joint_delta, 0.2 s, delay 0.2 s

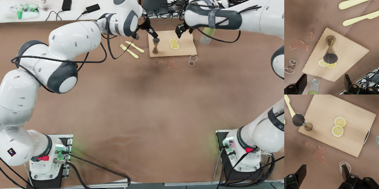R joints 41 8 -16 -112 2 130 0, 568 -257 252, 13 7 -99, 41 -91 -1, 70. L joints -48 42 9 -74 -28 145 -146, 623 -77 223, 25 -44 -86, 86 51 -1, 71. Camera -183 8 1036, 44 0 -90, -4 -100 -1

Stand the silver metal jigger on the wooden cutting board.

R500500500500500500500499 L499473495458493511529499
